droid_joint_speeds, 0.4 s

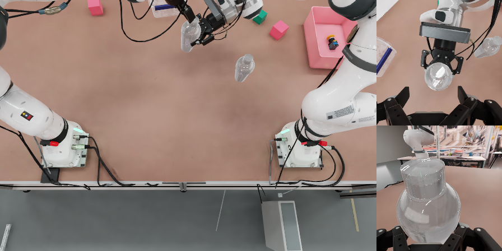R joints -6 39 40 -111 61 125 -133, 422 -26 177, -40 85 -35, 91 42 0, 74. L joints -32 7 -23 -112 6 139 -4, 412 -9 328, 24 -28 -93, -80 -60 -2, 89. Camera -296 -15 1035, 33 -1 -94, 0 -100 1

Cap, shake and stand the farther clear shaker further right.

[-0.12, -0.03, -0.10, 0.00, -0.17, -0.12, 0.02, 0.63, -0.01, -0.16, 0.02, 0.05, -0.10, -0.21, 0.06, 0.00]
